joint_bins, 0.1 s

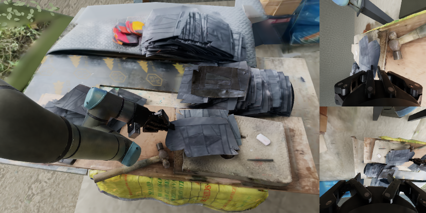R joints 45 -128 111 -95 -70 -40, 371 -442 412, 47 1 -88, 1 100 1, 88. L joints 57 -53 114 -190 -132 -50, 514 -11 74, 2 -81 -58, -2 58 -81, 15. Camera -1 6 854, 62 2 -78, 1 -100 -2

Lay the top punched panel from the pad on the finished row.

128 128 128 128 128 128 255 126 120 124 139 130 125 0
